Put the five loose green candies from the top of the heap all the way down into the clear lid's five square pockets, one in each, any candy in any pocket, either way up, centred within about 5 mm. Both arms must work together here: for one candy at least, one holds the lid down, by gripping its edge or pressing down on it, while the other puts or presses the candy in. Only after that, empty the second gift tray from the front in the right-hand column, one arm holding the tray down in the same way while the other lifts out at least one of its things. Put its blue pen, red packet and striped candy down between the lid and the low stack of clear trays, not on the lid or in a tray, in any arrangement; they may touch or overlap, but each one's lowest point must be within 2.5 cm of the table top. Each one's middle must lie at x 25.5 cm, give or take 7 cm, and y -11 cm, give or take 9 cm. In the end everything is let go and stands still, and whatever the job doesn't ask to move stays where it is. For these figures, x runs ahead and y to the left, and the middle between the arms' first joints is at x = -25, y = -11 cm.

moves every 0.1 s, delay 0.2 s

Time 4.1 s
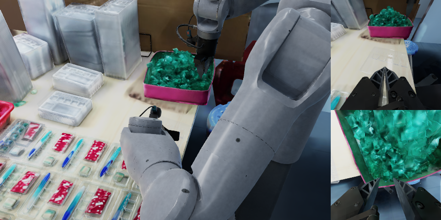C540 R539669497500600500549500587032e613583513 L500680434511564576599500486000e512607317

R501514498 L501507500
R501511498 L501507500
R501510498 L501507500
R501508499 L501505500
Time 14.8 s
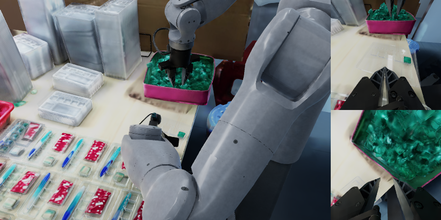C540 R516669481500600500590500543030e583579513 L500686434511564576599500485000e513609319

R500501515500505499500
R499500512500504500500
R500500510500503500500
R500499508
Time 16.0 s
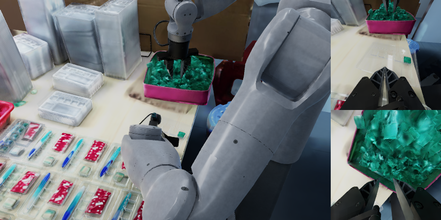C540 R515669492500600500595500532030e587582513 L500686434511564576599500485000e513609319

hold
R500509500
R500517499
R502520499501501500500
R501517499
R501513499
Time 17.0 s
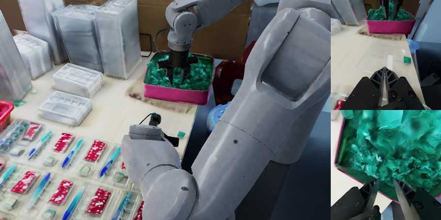C540 R515677492500600500595500530030e586585512 L500686434511564576599500485000e513609319

R501507498
R500507499
R500506500
R500505499
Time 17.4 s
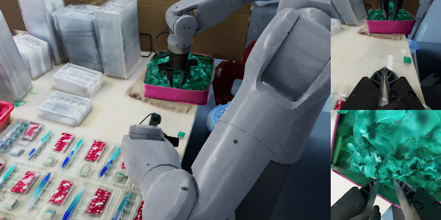C540 R515680492500600500595500530030e586588512 L500686434511564576599500485000e513609319

R500503499
hold
hold
hold
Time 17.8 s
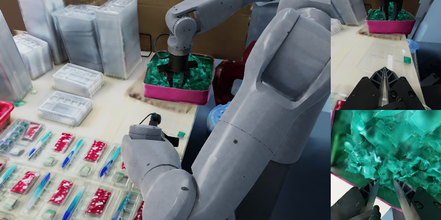C540 R515681492500600500595500530030e586588512 L500686434511564576599500485000e513609319

R500500500500499500481
R500500500500500500481
R500500500500500500489
R500500500500500500495
R500500500500500500495
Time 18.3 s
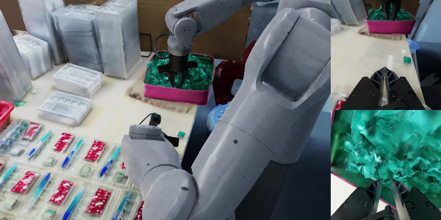C540 R515681492500600500595500531018e586588512 L500686434511564576599500485000e513609319

R500500500500500500495
R500500500500500500505
hold
R500480500500497500500
R500460500500494500500
R496463487500490501500
R496477474500487501500
R498488473500488500500
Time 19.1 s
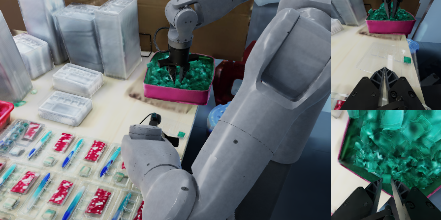C540 R516675491501600500594499535018e587586513 L500686434511564576599500485000e513609319

R497494471500489501500
R498498467500488501500
R499499461499487500500
R498499461500488500500
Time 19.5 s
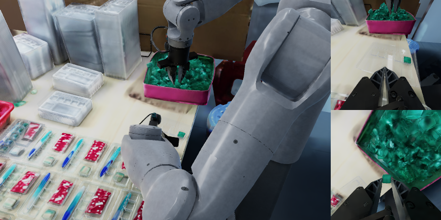C540 R515668480500600501586500551018e584585512 L500686434511564576599500485000e513609319

R498499460500488500500
R498499460499487500500
R498500461499487500500e475497492
R499500461500487500500e473495490
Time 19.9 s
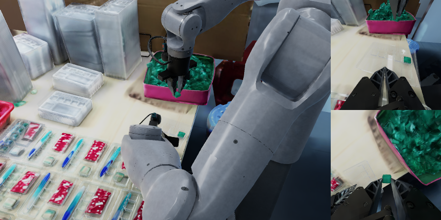C540 R514668465500600500576500564018e577586510 L500686434511564576599500485000e513609319

R498498462501488500500
R497503464500486500500
R498509468500486500500
R499511474500488500500
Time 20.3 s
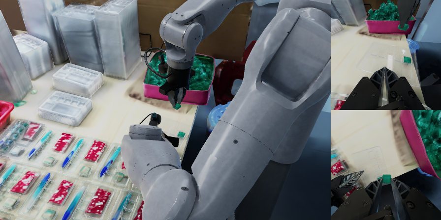C540 R514669451500600500564500577018e568586506 L500686434511564576599500485000e513609319

R500513485499490500500e486496493
R500514494499493500500e490493496
R500512502501495500500
R499510501501495500500
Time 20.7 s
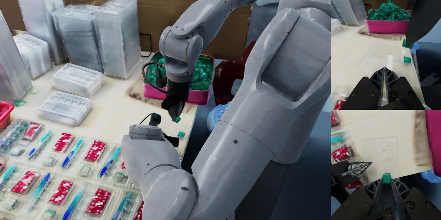C540 R514674442500600499551501586018e561588502 L500686434511564576599500485000e513609319

R500508500500496500500
R500507499
R501506499500498500500e495496498
R501506499500497500500e494495498
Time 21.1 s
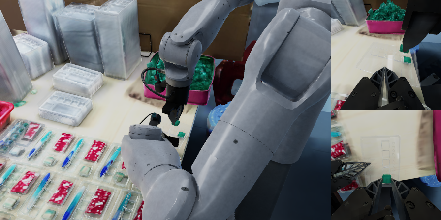C540 R513678443500600500546500589018e560587501 L500686434511564576599500485000e513609319

R499505501
R499505501501498500500
R500503500
hold
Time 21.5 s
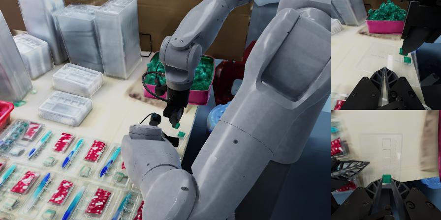C540 R513680442500600500543500590018e559586500 L500686434511564576599500485000e513609319

hold
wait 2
R498505501
R497508501
R498509501
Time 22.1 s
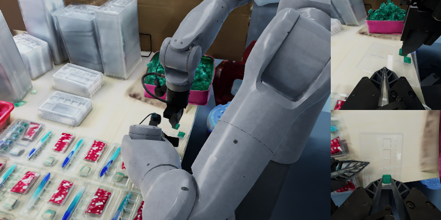C540 R513681442500600500542500591018e558587500 L500686434511564576599500485000e513609319

R498507501
R499505501
R500504500
R500505499
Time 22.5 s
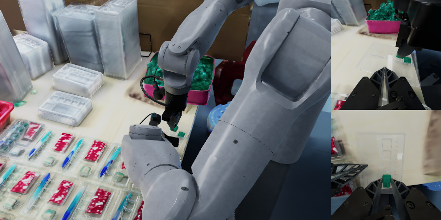C540 R512684443500600500542500591018e558588499 L500686434511564576599500485000e513609319

R500506500
R500506500
R500504500
hold
